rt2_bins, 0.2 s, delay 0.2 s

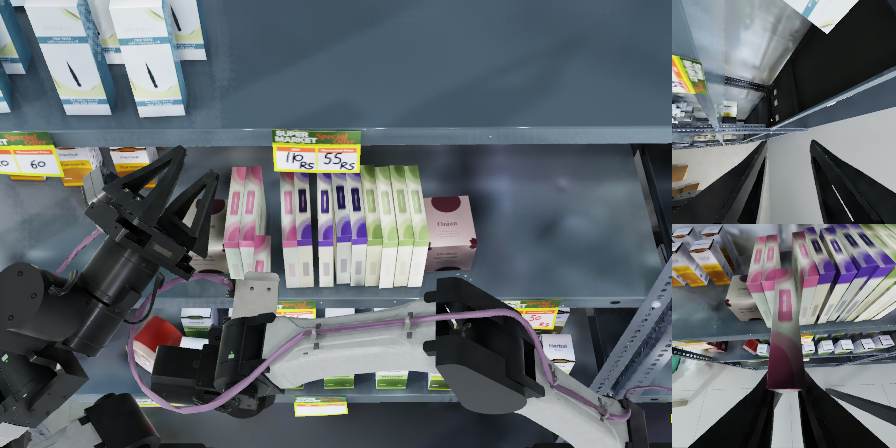R 165 148 125, 77 1 -64, -3 -100 -6, 21. L 145 179 477, 71 -57 41, -9 51 86, 43. Camera -340 44 1103, 56 0 -83, 0 -100 0

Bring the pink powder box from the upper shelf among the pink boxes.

0 140 133 124 130 123 136 229 128 128 128 128 128 128 136
